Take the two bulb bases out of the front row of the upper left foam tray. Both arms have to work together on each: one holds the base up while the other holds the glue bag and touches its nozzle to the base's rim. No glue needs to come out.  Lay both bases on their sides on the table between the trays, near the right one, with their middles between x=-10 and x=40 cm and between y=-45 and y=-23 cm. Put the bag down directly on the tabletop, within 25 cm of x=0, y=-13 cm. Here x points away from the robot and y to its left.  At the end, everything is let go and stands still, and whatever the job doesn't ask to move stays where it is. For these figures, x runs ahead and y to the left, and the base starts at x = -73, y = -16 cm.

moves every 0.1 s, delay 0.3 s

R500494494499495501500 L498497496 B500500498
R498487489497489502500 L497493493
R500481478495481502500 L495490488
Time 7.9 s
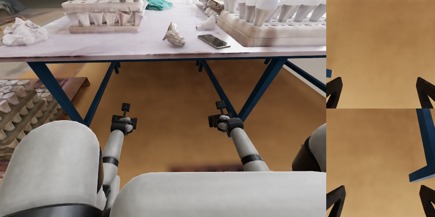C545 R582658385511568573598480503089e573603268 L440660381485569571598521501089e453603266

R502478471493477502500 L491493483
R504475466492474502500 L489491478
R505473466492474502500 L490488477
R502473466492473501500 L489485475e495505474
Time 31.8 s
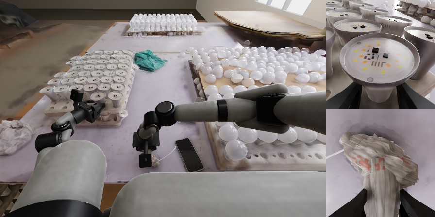C545 R481637320500600500400500492032e566556306 L424609367547520586588500452041e435600242

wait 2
R500487499 L500488500
R500474500 L501476499
R505455504 L502466490
R510441513 L503467480
R524440521502499499490 L508486459
R534446523501497499490e525450495 L513505443497500499490
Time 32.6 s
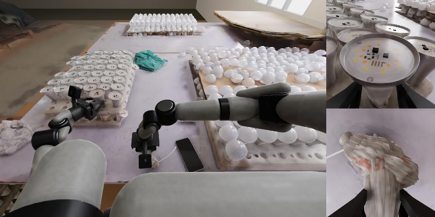C545 R481629317499600498401498490031e569551306 L424600367547519586588500452041e436600239

R543451527501497498490e527448491 L533515450496502498490
R543449530503498499490 L548515465496504497490
R540448530503497500490 L560509483497505497490
R542451528501497499490 L560507494498504498490
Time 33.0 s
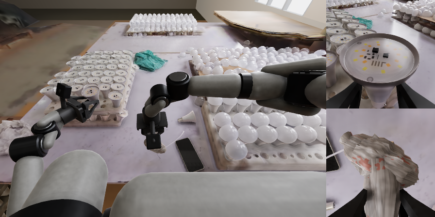C545 R490610324500600497401499487031e576539306 L427594353546519586588503452041e438600230

R537450529501497499490e510461486 L561508499497505499490
R532446532502498499490e501460488 L558507500497505499490
R500451526 L564509505497509501490e415435524
R471460519502499500490 L570513508495511500490e443454545
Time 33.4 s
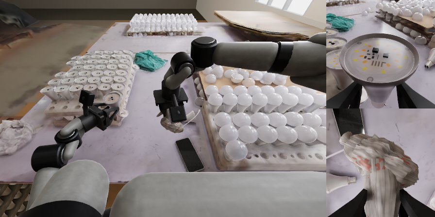C545 R505591334499600498402498480031e584525302 L450595348553518583584499446041e441600223

R460478507 L557509514496511501490
R466487501e468481506 L542497523500509501490
R484492502e478476498 L526496523501507501490
R494492503 L516494519501504500490
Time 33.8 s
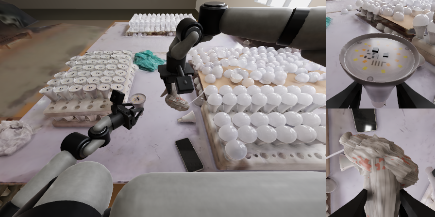C545 R504575343499600499402499479031e579516301 L476598351562520576578494437041e418583231

R497493501 L507496511
R498496500 L504501502e499497505
R498496500 L500503498e498496501
R498496500 L499503499
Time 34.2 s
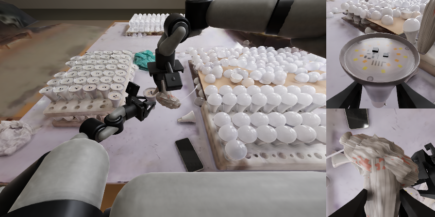C545 R499574344500600500402500478031e572511302 L486597359568520570572495431041e416581245

R498497500 L499503499
R499498500 L499503499
L499503499
L499502499
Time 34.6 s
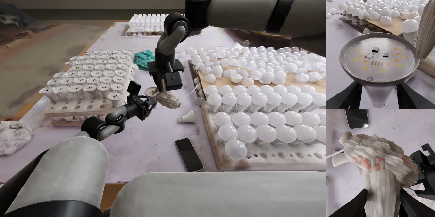C545 R498573344500600500402500478031e572511302 L487597359569520569571495430041e416581247

hold
hold
hold
hold
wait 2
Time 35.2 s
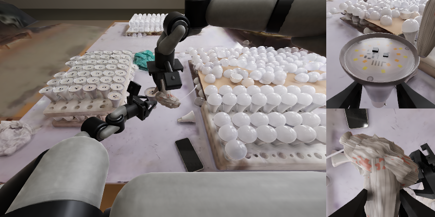C545 R498573344500600500402500478031e572511302 L487597359569520570572495431041e416581247

hold
R500501502
R500504504
R499504503
R499506500e493493498
R499507499e493492498
R501503500
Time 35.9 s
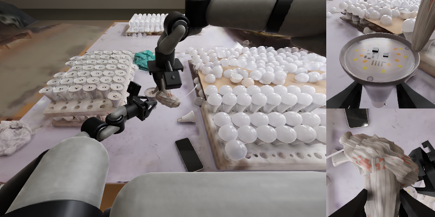C545 R498573345500600500402500479031e571510302 L487597359569520570572495431041e416581246

R498501501
R499502501
R499504500
R500505500
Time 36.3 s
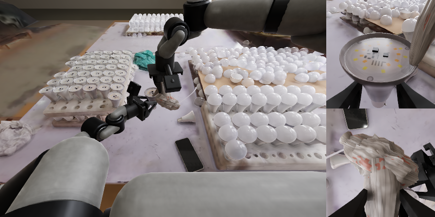C545 R498576344500600499402499479031e570509302 L487597359569520570572495431041e416581246

R500504499e497497499
R500503499e497496499
hold
L501498500
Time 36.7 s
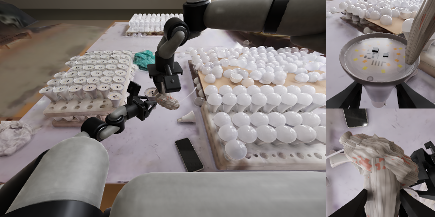C545 R498576345499600500402499479031e570509302 L487597359569520570572495431041e416581246

L501498500
L500498500
hold
hold
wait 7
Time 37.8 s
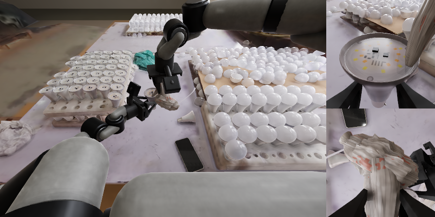C545 R498577345499600500402499478031e570508301 L487598359569520570572494431041e416581246

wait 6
R506489498
R513479496
R532479491500504500490 L507499502499503506490
R548484488501508500490 L514500502497506511490e493483522
R559492486501510500490 L521497505497510519490e493475535
R561494487501512501490 L524495508498511524490
R562495487501512502490 L523497506498513526490
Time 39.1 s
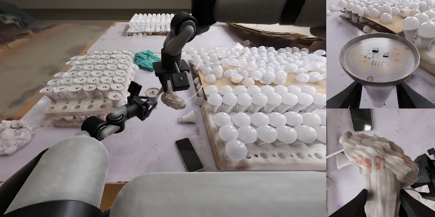C545 R506573341501600499402500479031e575504296 L488598359570524568570496429041e415579249

R562495487501512501490 L521500504498513525490
R557495488501510501490 L513509500497513526490
R551495488502508501490 L510514496497513525490e507471534
R537495491502507501490 L507517495497513526490e509470533
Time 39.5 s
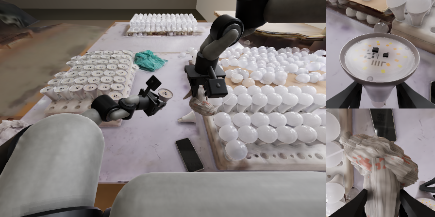C545 R530573335501600499400501492031e590500282 L498600359568550554556512418041e414570263

R526494494501505501490 L505516496498513526490
R511495497e508502490 L506515497498514526490
R502495500e505502496 L508516496497514526490
R499496501 L508516496497513526490
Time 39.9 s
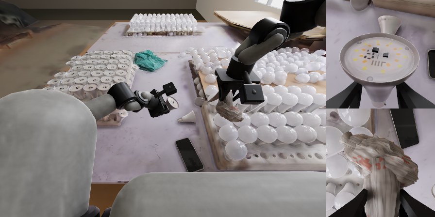C545 R549573330501600499400501503031e599498270 L502608356554575538533522408041e418561276

R500497501 L509514497498513525490
R500497501 L512524498498512523490
R500497501 L513533500498511521490
R499497501 L515540500499507514490
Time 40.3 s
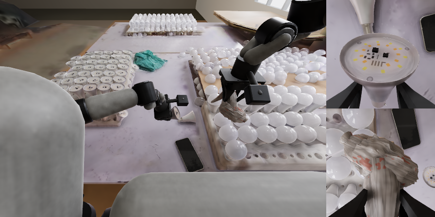C545 R550573330500600499400500503031e600499268 L504618352529593523506523403041e426553289

R499497500 L515540501500504508490
L512533503501502503490
L509530499
L506516498
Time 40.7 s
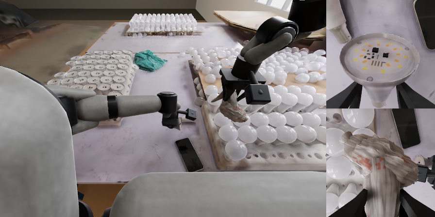C545 R551573330500600499400500504031e600499268 L508632352508598518489519402041e439552298

L503506499
L501501499
hold
hold
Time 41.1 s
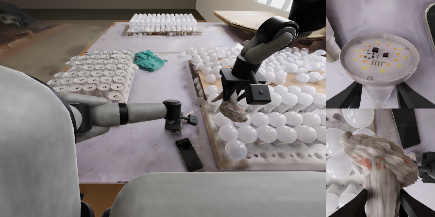C545 R551572330500600499400500504031e601499267 L510641353507598518488519403041e444558299

hold
hold
hold
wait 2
L499502498499500500523
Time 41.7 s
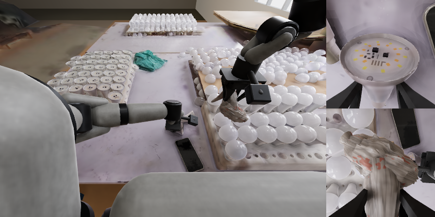C545 R550572330500600499400500504031e601499267 L511641353507598519487519403041e444558299

L499503498499499500523
L498490496500499501520
L498474495
L495452494500499497500
L485441495500497496500
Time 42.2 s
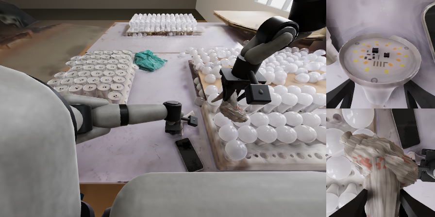C545 R550572330500600499400500504031e601499267 L510642352506598518487519403061e444558299

L466447499501490489500
L455458499501485482500
L443474498499482480500
L442486492497482479500
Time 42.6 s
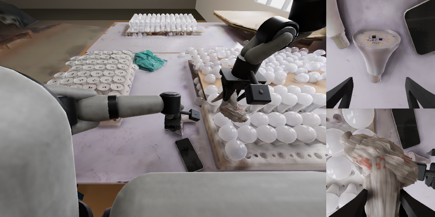C545 R550572330500600499400500504031e601499267 L509625349512597519491520402062e436551296

L447485492498483478500
L447484493499483479500
L448485493499483479500
L448485494500483479500e486440461
